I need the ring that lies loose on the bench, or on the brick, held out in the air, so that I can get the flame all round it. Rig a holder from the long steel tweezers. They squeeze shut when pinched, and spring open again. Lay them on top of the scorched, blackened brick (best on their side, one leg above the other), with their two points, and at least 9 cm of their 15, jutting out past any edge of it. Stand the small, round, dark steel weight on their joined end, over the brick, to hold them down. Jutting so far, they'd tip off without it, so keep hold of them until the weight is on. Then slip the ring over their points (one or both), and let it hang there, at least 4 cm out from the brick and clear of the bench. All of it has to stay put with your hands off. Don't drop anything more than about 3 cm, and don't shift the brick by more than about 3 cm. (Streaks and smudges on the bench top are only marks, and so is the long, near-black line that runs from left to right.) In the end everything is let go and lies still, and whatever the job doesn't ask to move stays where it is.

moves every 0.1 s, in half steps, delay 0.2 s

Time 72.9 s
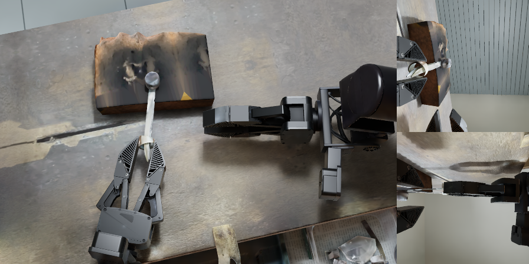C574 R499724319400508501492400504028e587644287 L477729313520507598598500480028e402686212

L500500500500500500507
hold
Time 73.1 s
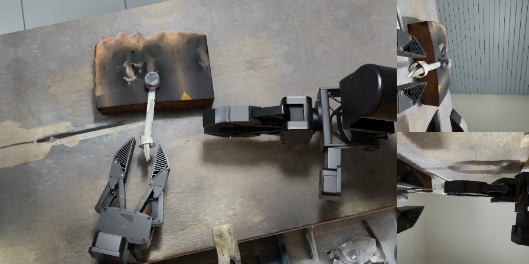C574 R499724319400508501492400504028e587644287 L477729313520507598598500480042e402686212

hold
hold
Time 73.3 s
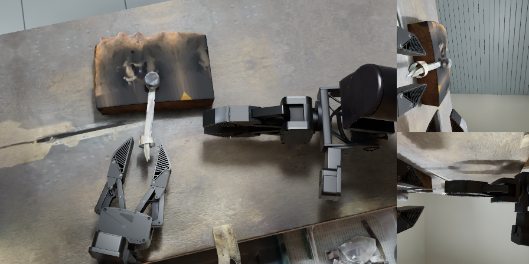C574 R499724319400508501492400504028e587644287 L477729313520507598598500480046e402686212

hold
L501500474
L501502449
L502498419
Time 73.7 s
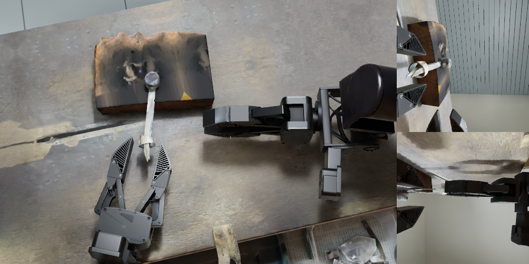C574 R499724319400508501492400504028e587644287 L477729313519507598598500481046e402686212

L501492405
L500480411
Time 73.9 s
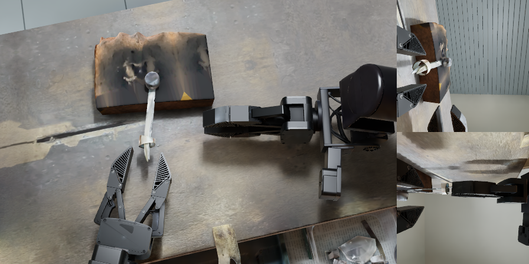C574 R499724319400508501492400504028e587644287 L477728307519506598598500481046e401685209

L499472423e478474453
L499482457e487484467
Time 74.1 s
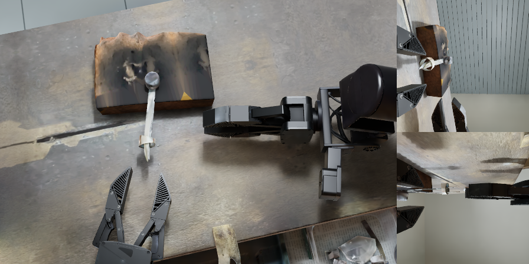C574 R499724319400508501492400504028e587644287 L477726298519506598598500481046e399683206

L497500481
L497502495
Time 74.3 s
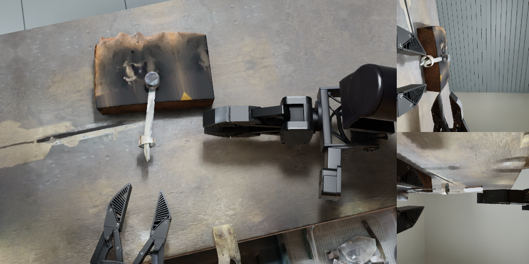C574 R499724319400508501492400504028e587644287 L478723292520506598598500480046e397681202

hold
hold
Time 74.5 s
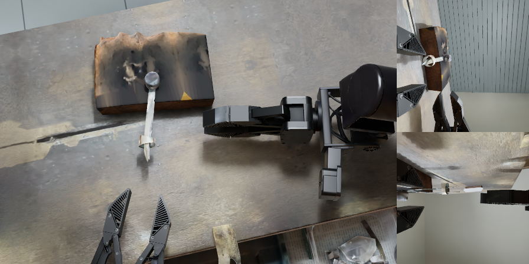C574 R499724319400508501492400504028e587644287 L477723291520507598598500480046e397680201

hold
hold
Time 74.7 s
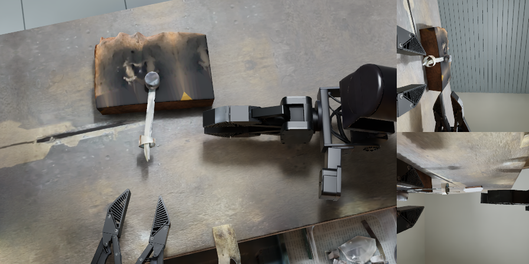C574 R499724319400508501492400504028e587644287 L477723291520507598598500480046e397680201

hold
hold
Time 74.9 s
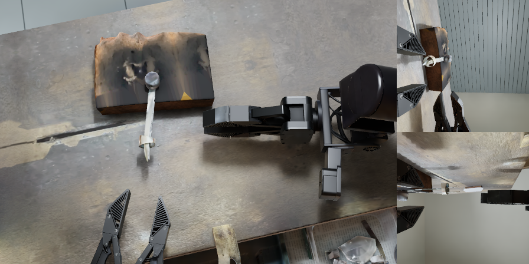C574 R499724319400508501492400504028e587644287 L477723291520507598598500480046e397680201

hold
hold
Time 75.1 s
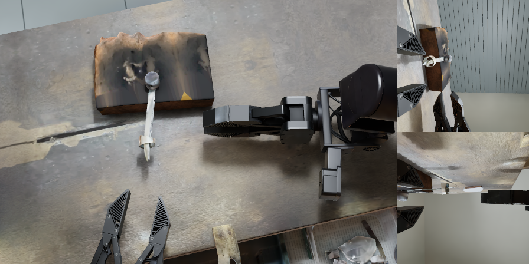C574 R499724319400508501492400504028e587644287 L477723291520507598598500480046e397680201

hold
hold
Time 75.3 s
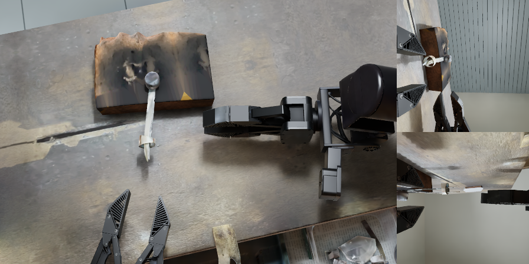C574 R499724319400508501492400504028e587644287 L477723291520507598598500480046e397680201

hold
hold
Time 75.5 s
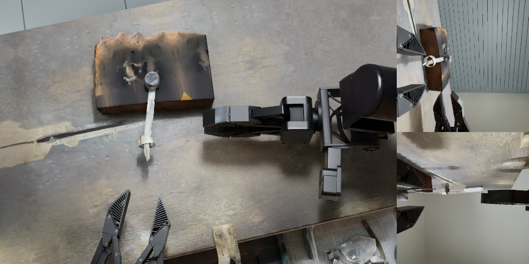C574 R499724319400508501492400504028e587644287 L477723291520507598598500480046e397680201

hold
hold
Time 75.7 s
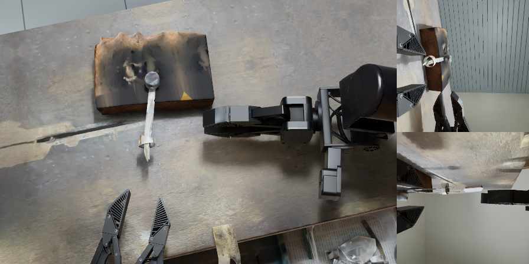C574 R499724319400508501492400504028e587644287 L477723291520507598598500480046e397680201

done
